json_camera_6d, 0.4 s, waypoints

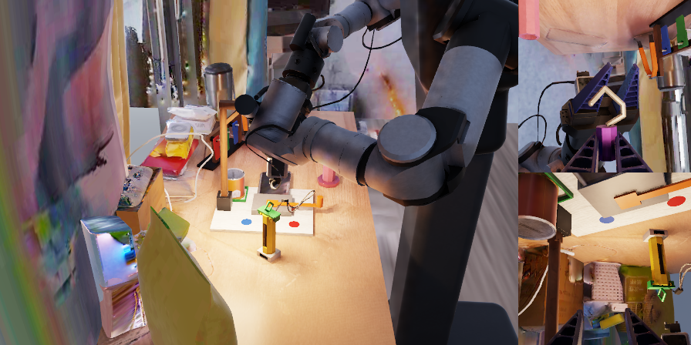R 36 -89 1317, -38 90 -21, 86 26 -44, 33. L 46 -103 1211, 7 0 100, -100 -6 7, 15. Camera 759, 0 -86 -51
{"right": {"position": [0.036, -0.089, 1.317], "rotation": [0.339, 0.349, 0.874, 0.861, 0.258, -0.437], "gripper": 0.033}, "left": {"position": [0.046, -0.103, 1.211], "rotation": [-0.060, 0.998, 0.002, -0.996, -0.060, 0.067], "gripper": 0.015}}

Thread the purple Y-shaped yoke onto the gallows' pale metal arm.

{"right": {"position": [0.036, -0.088, 1.317], "rotation": [0.339, 0.350, 0.873, 0.862, 0.257, -0.437], "gripper": 0.034}, "left": {"position": [0.038, -0.103, 1.211], "rotation": [-0.060, 0.998, 0.002, -0.996, -0.060, 0.068], "gripper": 0.000}}
